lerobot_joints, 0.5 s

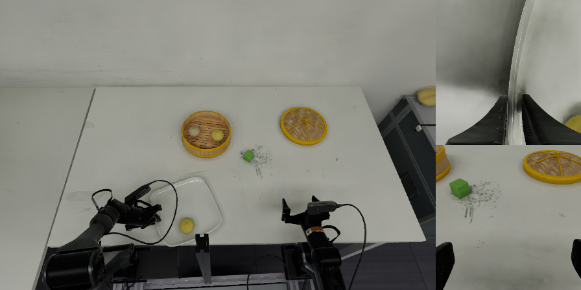R joints 2 0 1 0 27 -1, 167 -290 125, 91 6 -42, 7 -100 1, 100. L joints 5 67 -12 -42 39 15, 139 220 31, 15 -41 -90, 37 -82 43, 12. Camera -146 12 987, 54 -2 -84, -2 -100 1
{"right_j1.pos": 1.9, "right_j2.pos": 0.3, "right_j3.pos": 0.9, "right_j4.pos": -0.1, "right_j5.pos": 26.9, "right_j6.pos": -1.1, "right_grip.pos": 100, "left_j1.pos": 4.6, "left_j2.pos": 67.1, "left_j3.pos": -11.7, "left_j4.pos": -42.3, "left_j5.pos": 39.5, "left_j6.pos": 15.2, "left_grip.pos": 12}

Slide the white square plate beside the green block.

{"right_j1.pos": 1.9, "right_j2.pos": 0.3, "right_j3.pos": 0.9, "right_j4.pos": -0.1, "right_j5.pos": 26.9, "right_j6.pos": -1.1, "right_grip.pos": 100, "left_j1.pos": 39.8, "left_j2.pos": 84.7, "left_j3.pos": -26.7, "left_j4.pos": -33.3, "left_j5.pos": 51.5, "left_j6.pos": 42.7, "left_grip.pos": 0}
